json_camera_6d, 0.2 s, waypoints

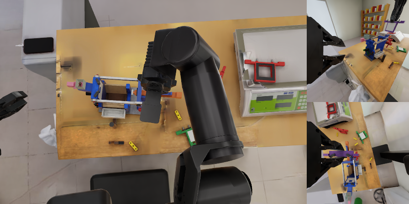R 9 -41 836, -1 17 99, -99 -17 2, 25. L -451 -11 918, 54 -48 69, -38 59 71, 34. Camera 1113, 0 -21 -98
{"right": {"position": [0.009, -0.041, 0.836], "rotation": [-0.169, 0.971, -0.169, -0.986, -0.168, 0.021], "gripper": 0.025}, "left": {"position": [-0.451, -0.011, 0.918], "rotation": [0.754, 0.643, -0.135, -0.379, 0.593, 0.710], "gripper": 0.034}}

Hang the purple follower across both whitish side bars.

{"right": {"position": [-0.041, -0.049, 0.838], "rotation": [-0.124, 0.975, -0.186, -0.992, -0.123, 0.020], "gripper": 0.000}, "left": {"position": [-0.451, -0.011, 0.918], "rotation": [0.747, 0.650, -0.138, -0.385, 0.592, 0.708], "gripper": 0.035}}
